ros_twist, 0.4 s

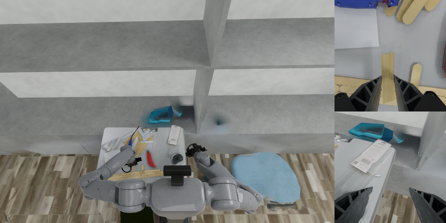R 407 -127 154, 70 18 -69, 28 -96 2, 52. L 300 308 55, 1 -1 -100, 27 -96 1, 17. Camera -159 20 1510, 55 2 -84, 0 -100 -3

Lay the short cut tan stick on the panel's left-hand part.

right_twist: {linear: {x: -0.076, y: 0.238, z: -0.067}, angular: {x: -0.05, y: 0.22, z: 0.04}}
right_gripper: {position: 0.052}
left_twist: {linear: {x: -0.126, y: 0.170, z: -0.043}, angular: {x: -0.01, y: 0.02, z: -1.01}}
left_gripper: {position: 0.010}
